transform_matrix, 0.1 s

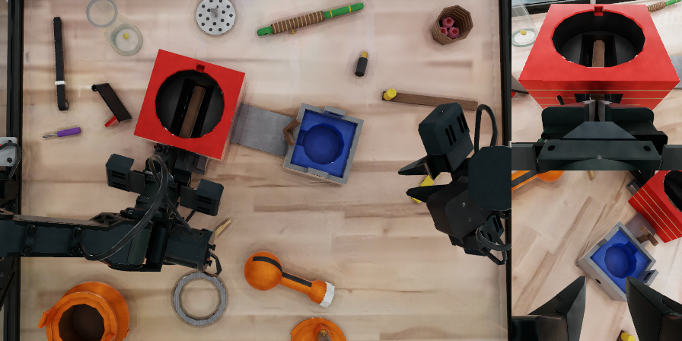R 7 -199 210, 1 60 -80, 84 42 33, 28. L 61 140 31, 75 -22 -62, -28 -96 0, 3. Camera -4 4 865, 4 1 -100, -1 -100 -1
right matrix: -0.537 0.843 0.013 0.007 0.677 0.422 0.603 -0.199 0.503 0.333 -0.797 0.210; gripper: 0.028
left matrix: 0.596 -0.277 0.753 0.061 -0.168 -0.961 -0.220 0.140 0.785 0.004 -0.619 0.031; gripper: 0.003

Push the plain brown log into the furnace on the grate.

right matrix: -0.538 0.843 0.012 0.007 0.677 0.423 0.603 -0.199 0.503 0.333 -0.798 0.210; gripper: 0.027
left matrix: 0.597 -0.278 0.752 0.067 -0.170 -0.960 -0.220 0.139 0.784 0.003 -0.621 0.031
